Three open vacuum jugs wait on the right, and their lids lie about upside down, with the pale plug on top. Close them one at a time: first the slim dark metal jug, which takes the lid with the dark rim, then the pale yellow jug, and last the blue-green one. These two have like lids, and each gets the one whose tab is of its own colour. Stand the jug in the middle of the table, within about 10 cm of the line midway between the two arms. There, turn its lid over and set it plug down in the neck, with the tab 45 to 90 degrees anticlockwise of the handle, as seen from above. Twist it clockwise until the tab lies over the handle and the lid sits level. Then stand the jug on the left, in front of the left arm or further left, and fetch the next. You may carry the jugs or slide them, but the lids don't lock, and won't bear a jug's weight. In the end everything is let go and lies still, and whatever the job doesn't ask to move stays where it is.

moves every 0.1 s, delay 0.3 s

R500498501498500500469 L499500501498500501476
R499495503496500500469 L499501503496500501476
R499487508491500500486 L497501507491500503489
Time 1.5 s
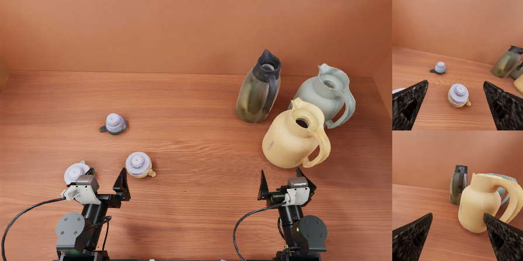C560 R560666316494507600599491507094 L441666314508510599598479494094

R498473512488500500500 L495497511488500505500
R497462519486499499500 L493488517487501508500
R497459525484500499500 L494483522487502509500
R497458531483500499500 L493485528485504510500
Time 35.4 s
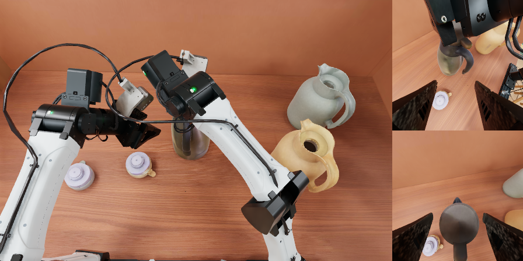C560 R502635362512570570597508475093 L474637331559573534563485424064

R555490468486481502500 L523496511501455519500
R553483447487476499500 L524495523505451512500
R553482438487474497500 L523494532508450506500
R556486439490474498500 L514494534509457503500
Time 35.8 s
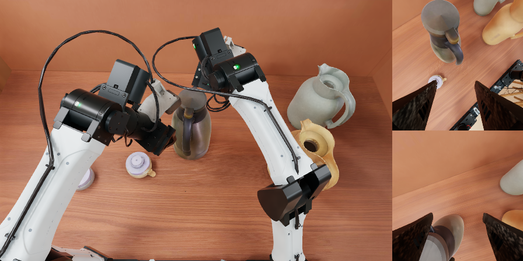C560 R523640368508580559595511472093 L486636325533588534579493440064

R558491444492475499500 L508495529508466501500
R561493448496476500500 L499494521507477500500
R561493451500476501500 L496493515506485501500
R557495449504474501500 L496493511505491501500
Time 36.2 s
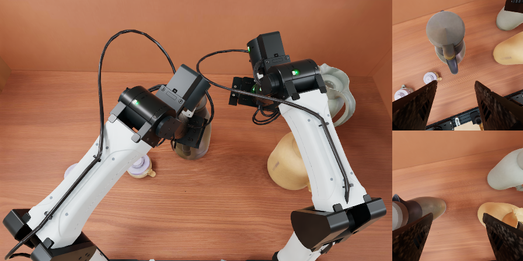C560 R545637350501589547599506487093 L495636331514588545596499473064

R553498447506472500500 L498495510505494502500
R544505444507471499500 L498498509504496503500
R538511442507470497500 L499498509504497503500
R530515446507472497500 L499498507503498502500
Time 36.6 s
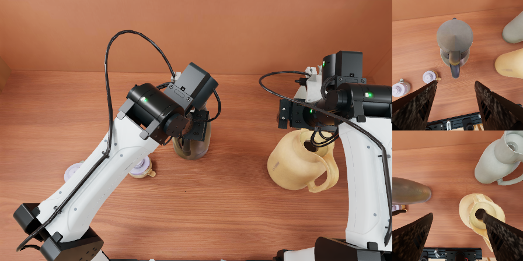C560 R571638334495590544600506499093 L495635333510587548598498483064

R526515452509475497500 L500498505
R516509467509480497500 L500498503
R508504479509484498500
R497498490509487498500
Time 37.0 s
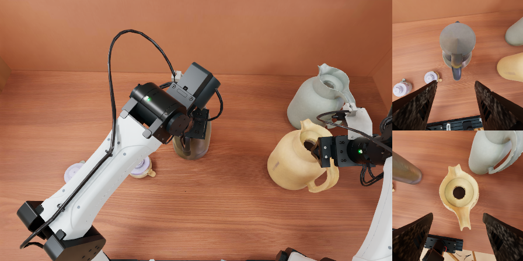C560 R589645316489590543599505515093 L494635335507586551599501485064

R492496494507491499500
R489494496506493500500
R491494497506496500500
R491494497505497501500
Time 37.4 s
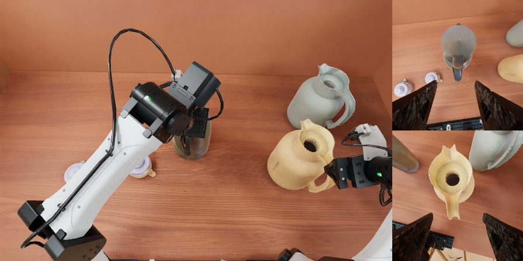C560 R593647311486588545597502525093 L494635335507586551599501486064

R492494496505497501500
R494495498504498500500
R495498499
R497500499
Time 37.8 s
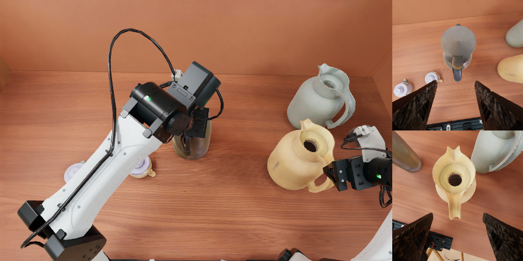C560 R592646311485587547596501527093 L494635335507586551599501486064

hold
hold
hold
hold
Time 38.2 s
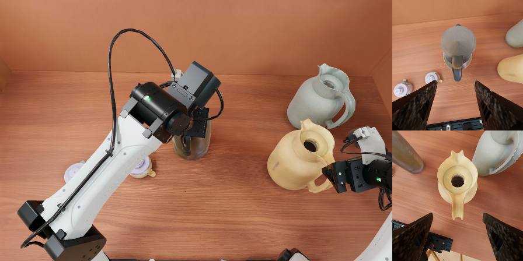C560 R591646310484586549596501528093 L494635335507586551599501486064

L501504500
L501509501
L500520502
L498531501497500502500
L496535503
L495534506
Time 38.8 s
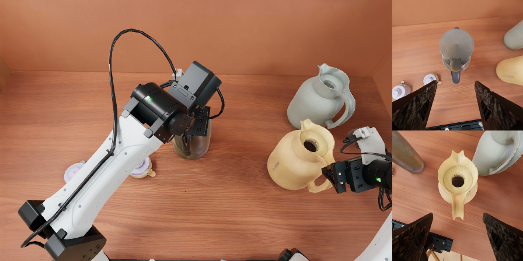C560 R590646310484586549596501528093 L496637337508585553599500486064

L494530508
L492527509
L491521509
L492519506
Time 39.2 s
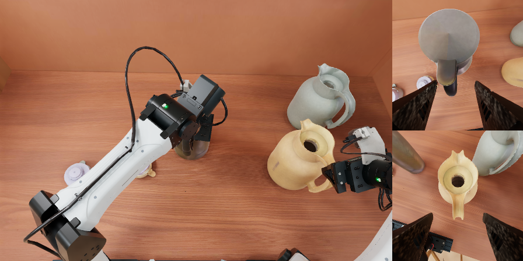C560 R590646310484586549596501528093 L498650340507586551599501485064

L493515503
L493514501
L493511500497501502500
L493510500497500502500
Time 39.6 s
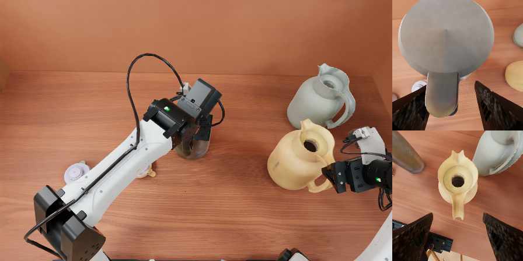C560 R590646310484586549596501528093 L498654344508585553599500485064

L493510500
L493510499
L493509499
L494508499
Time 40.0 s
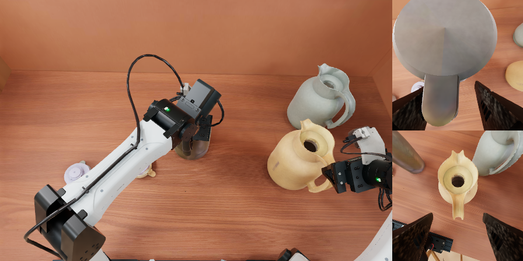C560 R590646310484586549596501528093 L498655344508585552599500485064

L497505499
L498503499
L499502499
hold
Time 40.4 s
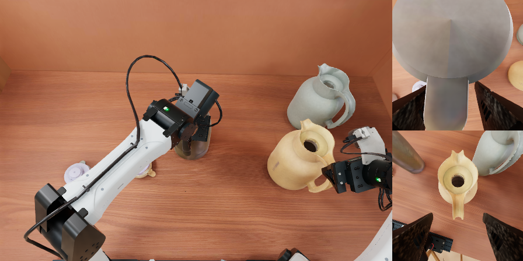C560 R591646310485586549596501528093 L497657344507586551599501485064

hold
hold
hold
L500500500500500500460
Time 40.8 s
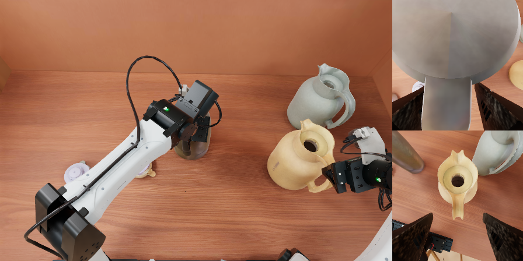C560 R591646310485586549596501528093 L497657344507586551599501485064

L500500500500500500460
L500500500500500500464
L501500500501501500479
L501500500501501500479
L500500500501501500479
